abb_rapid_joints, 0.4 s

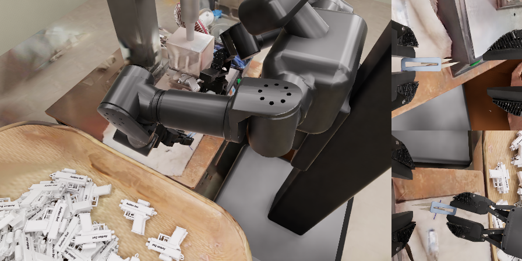R joints -24 -51 51 -141 -8 67 46, 270 -62 160, 0 50 -86, 100 -5 -3, 47. L joints -85 8 8 60 -94 -40 -36, 310 36 93, -26 -63 -73, -95 29 9, 20. Camera -15 549 975, 28 -51 -81, -88 -48 0
T_ROB_R: MoveAbsJ [-23.7,-50.7,51.5,-140.8,-8.2,66.7,45.6], vmax, fine, tool0;
T_ROB_R: g_MoveTo 47.4;
T_ROB_L: MoveAbsJ [-84.8,8.0,8.4,59.9,-93.5,-40.0,-35.9], vmax, fine, tool0;
T_ROB_L: g_MoveTo 19.6;

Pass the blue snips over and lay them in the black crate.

T_ROB_R: MoveAbsJ [-27.8,-31.1,55.1,-130.5,-5.9,88.4,39.5], vmax, fine, tool0;
T_ROB_R: g_MoveTo 47.0;
T_ROB_L: g_MoveTo 0.0;
